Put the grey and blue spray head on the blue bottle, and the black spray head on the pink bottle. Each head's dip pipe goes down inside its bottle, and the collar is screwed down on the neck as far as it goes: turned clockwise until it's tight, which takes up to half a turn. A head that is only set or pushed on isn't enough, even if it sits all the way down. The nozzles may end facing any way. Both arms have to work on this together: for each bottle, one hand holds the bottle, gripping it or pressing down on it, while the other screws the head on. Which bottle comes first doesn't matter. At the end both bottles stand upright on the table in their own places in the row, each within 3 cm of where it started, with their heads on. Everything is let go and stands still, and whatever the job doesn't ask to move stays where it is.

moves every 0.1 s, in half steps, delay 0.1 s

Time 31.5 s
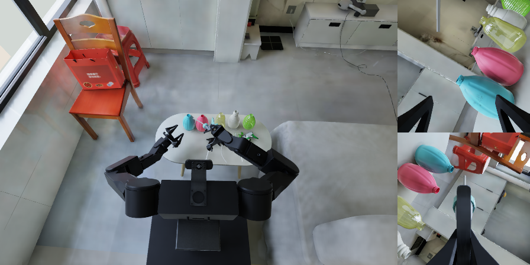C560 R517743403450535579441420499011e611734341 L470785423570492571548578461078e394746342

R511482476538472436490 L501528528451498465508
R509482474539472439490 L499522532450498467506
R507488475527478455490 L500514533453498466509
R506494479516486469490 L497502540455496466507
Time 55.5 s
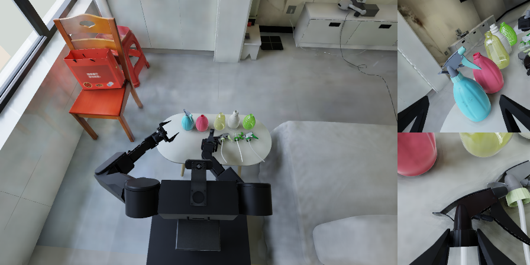C560 R519805411510577563599500484030e562774324 L464774421581499559548560435082e384738338

R489428484522448504490 L538462466555524530490
R486436479525438507490 L540460468555524530494
R494442475528438503490 L538452473558522529491
R496452469527440501490 L537450475558524529494
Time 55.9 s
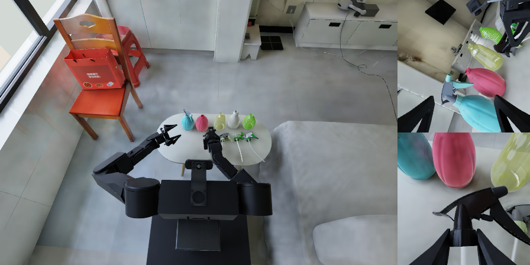C560 R516791410478564574596502527030e580769323 L471770413590499544521590461069e383735339

R490454470528440499490 L538454473557524531490
R491452473530440497490 L535454474558524529493
R493450480531442496490 L536452472558524529490
R494442488535446497490 L536456472560522530494
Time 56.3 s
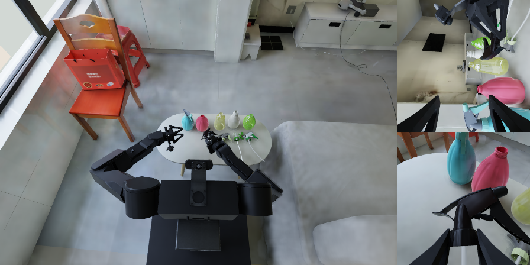C560 R512783404446549568574490566030e598760322 L477764406596506529493600500055e382731341

R494444485536446495490e551448522 L537452471560524530491
R493454482535446494490 L537452471558524529494
R498460489535450494490 L537450471558524529491
R504464495536450489490 L537450471557524528494
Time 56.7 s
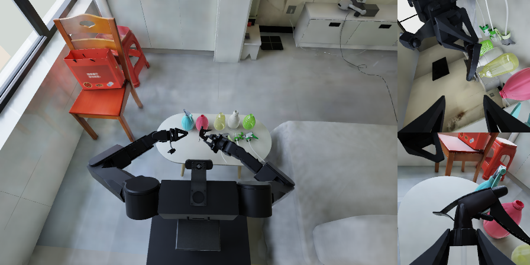C560 R507770398419532550541468586030e607749328 L484758399596520519474586543042e381725344

R505470496533452490490 L528458476543520520494
R504470498532452491490 L522466484529514512500
R504480501523466493490 L509484494517506508500
R507488508515482494490 L504488501506502502500
